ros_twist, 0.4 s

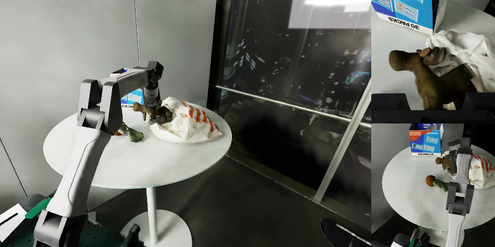R 577 121 113, 63 43 -65, 61 -79 7, 21. Camera -115 -342 443, 83 35 -43, 40 -91 4

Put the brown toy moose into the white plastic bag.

twist: {linear: {x: -0.001, y: -0.001, z: -0.011}, angular: {x: 0.00, y: 0.01, z: 0.00}}
gripper: {position: 0.000}
